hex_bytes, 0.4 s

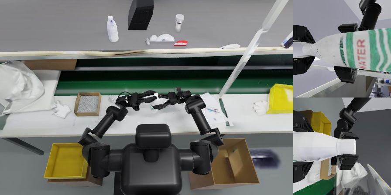R 68 1061 604, -97 20 -17, -17 0 99, 60. L 77 961 607, 91 -42 -2, 2 0 100, 27. Camera 1263, 2 85 52, 100 -2 0

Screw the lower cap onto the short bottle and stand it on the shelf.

7FB7C57FAB5E80274DD1C800811803AA88046BEFFF
